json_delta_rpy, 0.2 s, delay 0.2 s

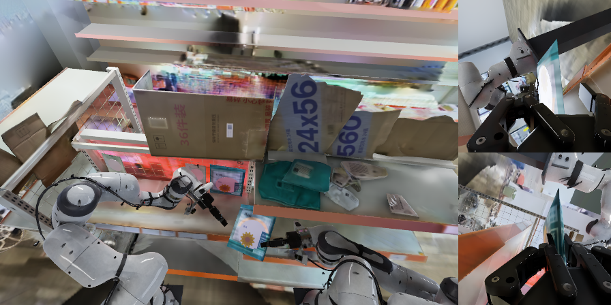R 234 -113 96, -14 98 -15, -36 9 93, 18. L 316 70 134, -62 -69 -37, 48 4 -88, 64. Camera -94 75 1138, 65 -1 -76, 2 -100 3

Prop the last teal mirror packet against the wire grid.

{"right": {"grip": 0.00}, "left": {"position": {"x": -6.9, "y": -7.9, "z": -4.4}, "rotation": {"roll": -1.3, "pitch": 0.8, "yaw": -0.7}, "grip": 0.59}}
